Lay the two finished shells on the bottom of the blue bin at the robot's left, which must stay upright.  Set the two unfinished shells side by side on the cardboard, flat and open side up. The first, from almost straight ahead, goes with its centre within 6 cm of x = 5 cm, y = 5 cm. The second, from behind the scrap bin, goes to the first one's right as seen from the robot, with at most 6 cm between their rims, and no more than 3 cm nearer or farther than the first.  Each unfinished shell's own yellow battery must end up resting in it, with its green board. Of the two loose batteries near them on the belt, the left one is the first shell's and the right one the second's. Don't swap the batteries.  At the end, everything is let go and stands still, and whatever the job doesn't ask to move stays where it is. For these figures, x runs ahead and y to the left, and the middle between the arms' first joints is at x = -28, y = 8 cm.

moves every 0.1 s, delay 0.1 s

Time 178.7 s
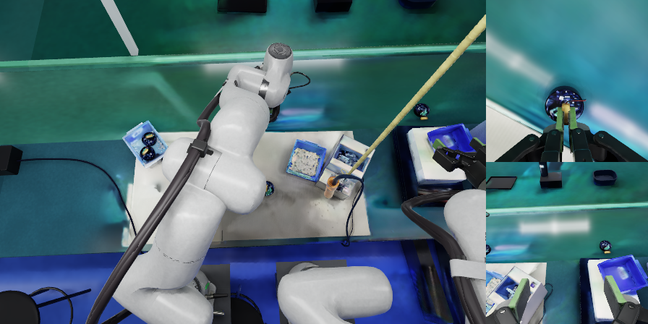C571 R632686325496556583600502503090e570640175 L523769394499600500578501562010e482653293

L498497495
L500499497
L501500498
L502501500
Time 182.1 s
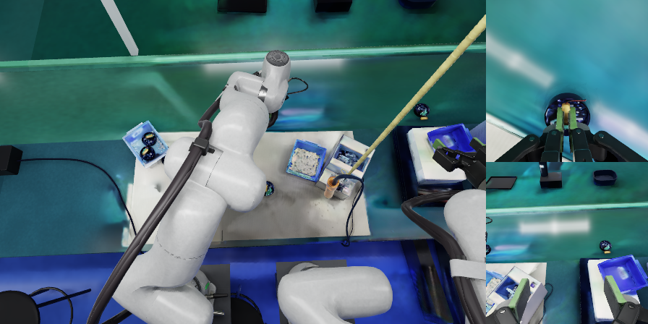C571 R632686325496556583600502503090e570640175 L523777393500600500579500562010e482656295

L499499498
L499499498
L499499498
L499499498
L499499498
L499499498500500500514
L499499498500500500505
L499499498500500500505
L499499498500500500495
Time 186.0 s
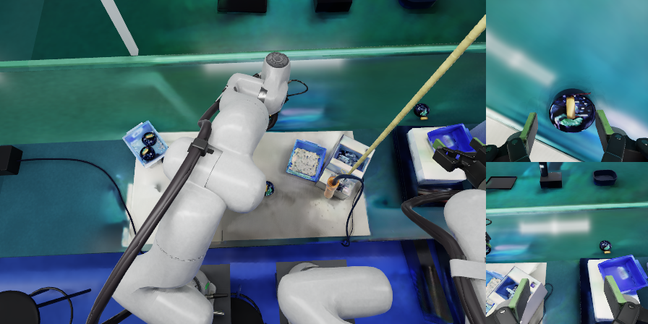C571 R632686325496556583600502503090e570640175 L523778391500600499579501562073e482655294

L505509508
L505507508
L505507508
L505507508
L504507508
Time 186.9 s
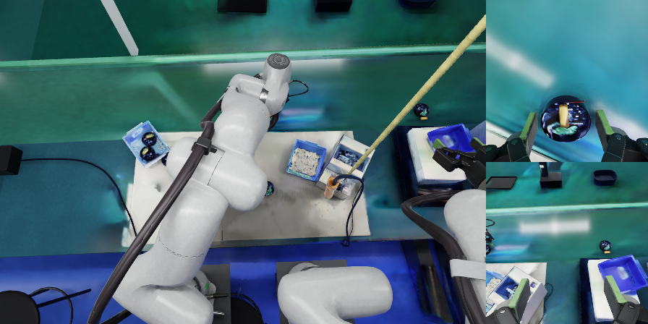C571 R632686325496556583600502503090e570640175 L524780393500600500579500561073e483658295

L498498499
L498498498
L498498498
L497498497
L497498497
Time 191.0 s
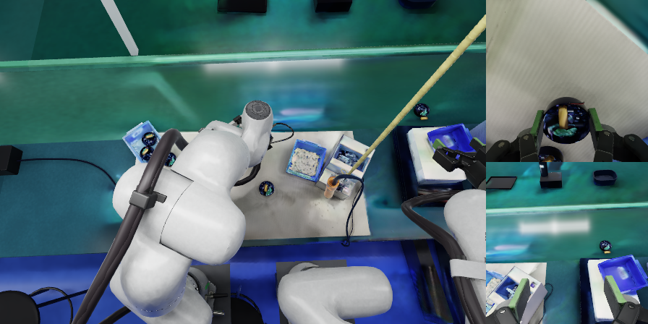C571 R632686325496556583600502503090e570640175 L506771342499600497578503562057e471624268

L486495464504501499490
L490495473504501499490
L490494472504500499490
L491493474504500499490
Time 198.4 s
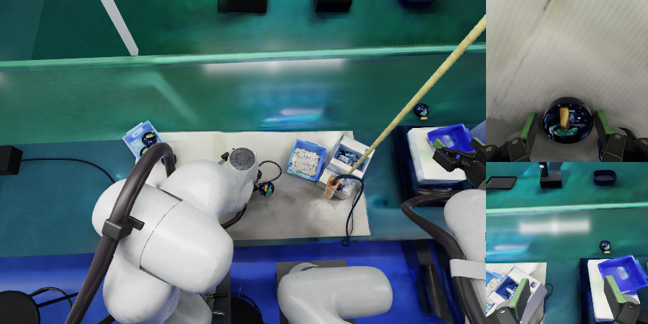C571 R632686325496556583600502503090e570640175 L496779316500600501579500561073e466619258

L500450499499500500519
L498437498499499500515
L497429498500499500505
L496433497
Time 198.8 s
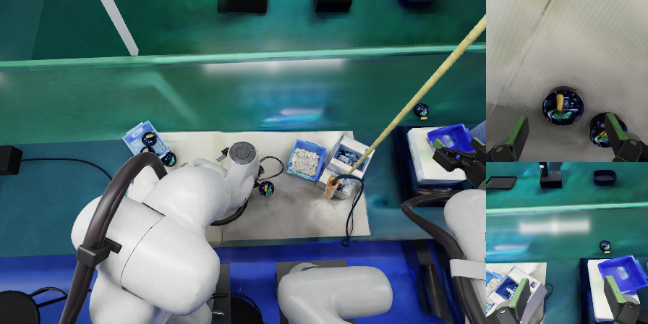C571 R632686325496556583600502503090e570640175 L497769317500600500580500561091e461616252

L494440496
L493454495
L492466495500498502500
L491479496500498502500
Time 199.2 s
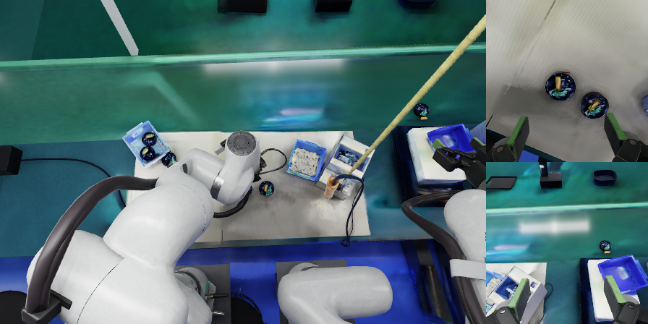C571 R632686325496556583600502503090e570640175 L498753317502600501580498560091e452612239

L492488497499498503500
L492493497499498503500
L492495498499498503500
L493495499500498503500
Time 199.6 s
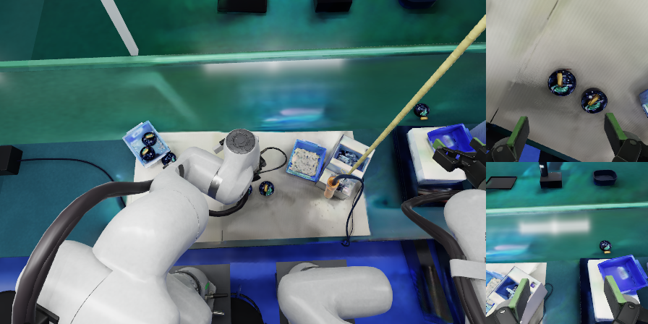C571 R632686325496556583600502503090e570640175 L498750316502600500580498560091e450612236

L493495499500498502500
L495495499
L497495500
L498497500
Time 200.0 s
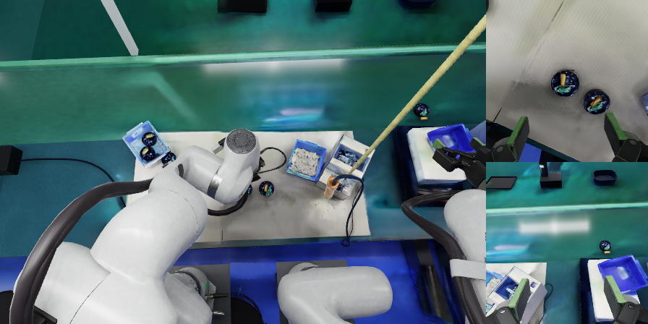C571 R632686325496556583600502503090e570640175 L497749316500600500579500561091e449612235

hold
hold
hold
hold
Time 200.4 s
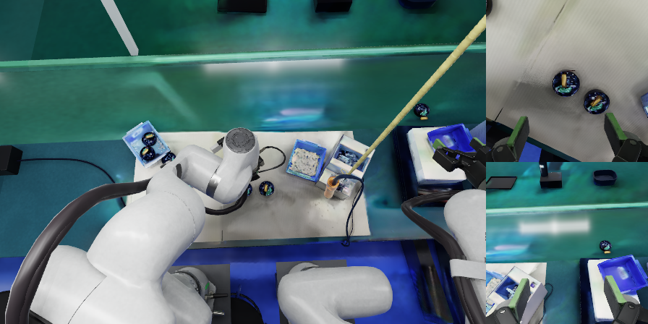C571 R632686325496556583600502503090e570640175 L496748316500600500579500562091e448612234

hold
hold
hold
hold
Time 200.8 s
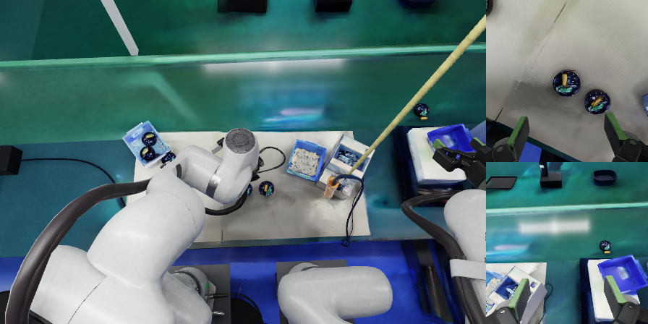C571 R632686325496556583600502503090e570640175 L496749316500600500579500562091e448612234

hold
hold
hold
hold
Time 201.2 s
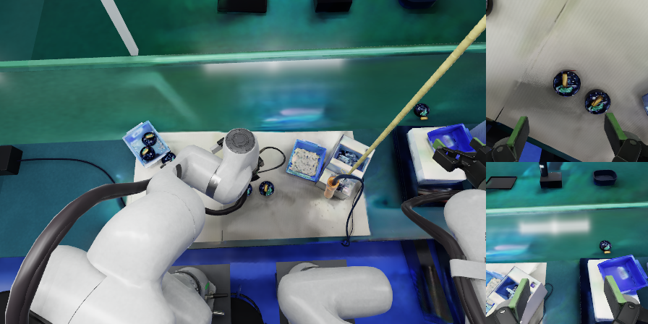C571 R632686325496556583600502503090e570640175 L496749316500600500579500562091e448612234

hold
hold
hold
hold
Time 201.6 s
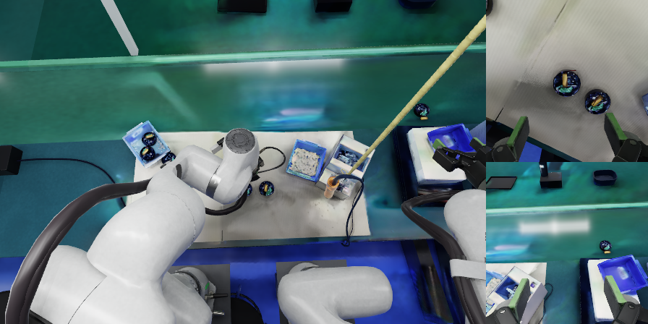C571 R632686325496556583600502503090e570640175 L496749316500600500579500562091e448612234

done
